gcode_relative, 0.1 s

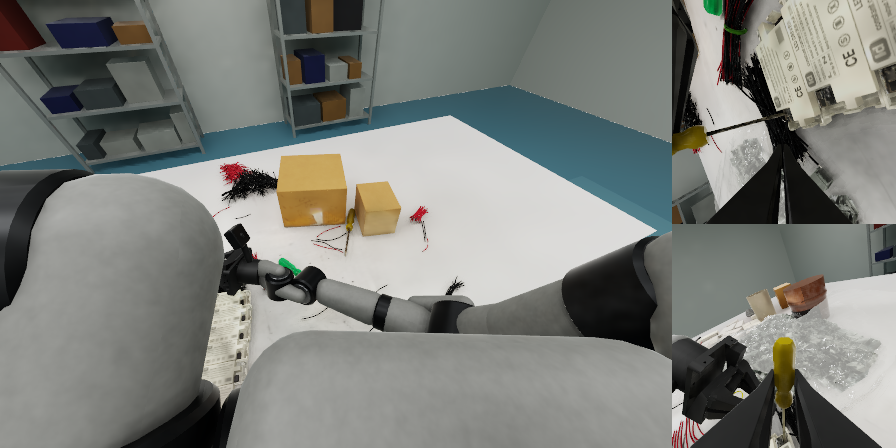R 359 360 109, 11 99 -1, 93 -11 -36, 17. L 313 398 44, 62 -29 -73, -72 17 -68, 2. Base. Camera 61 58 574, 69 1 -73, 2 -100 1

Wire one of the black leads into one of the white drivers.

T1 G91 G1 X0.0 Y0.0 Z0.0 A0.0 B0.0 C0.0 S0.0
T2 G91 G1 X-0.7 Y-1.1 Z0.2 A2.7 B0.3 C0.8 S0.2
M100 (base) 0.0 0.0 0.1
